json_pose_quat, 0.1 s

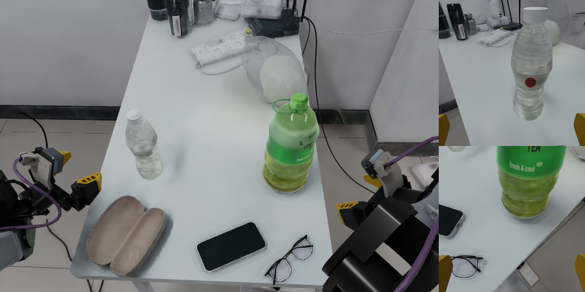R 283 -358 176, 56 60 -57, 72 -69 -2, 93. L 337 228 171, 84 -53 -14, -53 -85 -1, 92. Camera -109 -119 806, 63 5 -78, 5 -100 -3
{"right": {"position": [0.283, -0.358, 0.176], "rotation": [0.191, -0.816, -0.344, -0.424], "gripper": 0.093}, "left": {"position": [0.337, 0.228, 0.171], "rotation": [0.178, 0.725, -0.214, 0.630], "gripper": 0.092}}

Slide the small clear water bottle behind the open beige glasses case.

{"right": {"rotation": [0.192, -0.816, -0.343, -0.424]}, "left": {"position": [0.316, 0.251, 0.174], "rotation": [0.142, 0.766, -0.178, 0.601], "gripper": 0.093}}
